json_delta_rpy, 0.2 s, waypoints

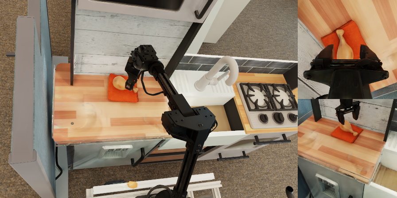R 397 68 222, 1 0 -100, -87 50 -1, 48. Camera -12 250 876, 44 -30 -84, -10 -95 29

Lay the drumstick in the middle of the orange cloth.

{"arm": {"position": {"x": -0.6, "y": 0.4, "z": 7.3}, "rotation": {"roll": 0.2, "pitch": -1.3, "yaw": 0.0}, "grip": 1.00}}
